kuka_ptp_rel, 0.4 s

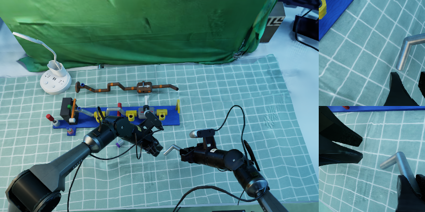R joints 15 71 -32 54 35 -36, 241 -137 111, 33 57 -75, 24 -82 -51, 15. L joints -41 104 -77 -35 51 32, 269 -38 109, -4 -55 -84, -78 -50 37, 29. Camera 48 -27 902, 43 -3 -90, -3 -100 2

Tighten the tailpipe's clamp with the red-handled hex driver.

R: PTP_REL {A1 -8.59, A2 11.06, A3 -3.29, A4 13.85, A5 2.05, A6 1.46}
R: GRIP(0.0)
L: GRIP(29.0)
